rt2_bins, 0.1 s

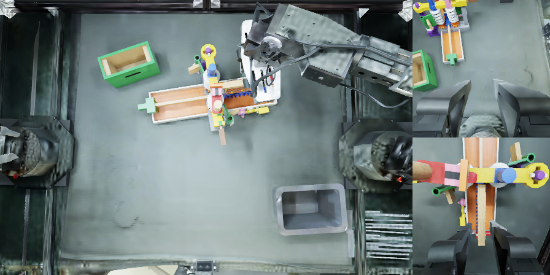R 168 -91 177, 1 2 -100, 99 17 1, 24. L 8 309 319, 0 -69 -73, -100 1 0, 26. Camera -5 -7 717, 7 1 -100, 1 -100 0

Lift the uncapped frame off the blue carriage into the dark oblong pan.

0 128 128 128 128 128 128 161 128 128 128 128 128 128 151
